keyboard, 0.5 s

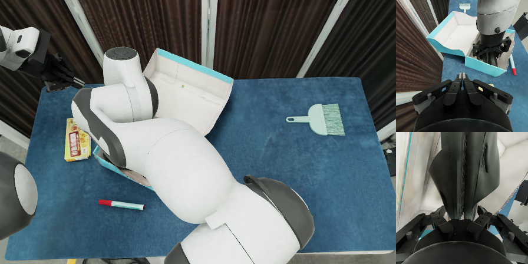R -237 822 313, -18 94 -29, -2 -30 -95, 85. L -364 703 452, 57 82 -1, 0 -1 -100, 1. Camera 893, -1 92 39, 100 2 0

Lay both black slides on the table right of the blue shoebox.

R> x44 L> x1
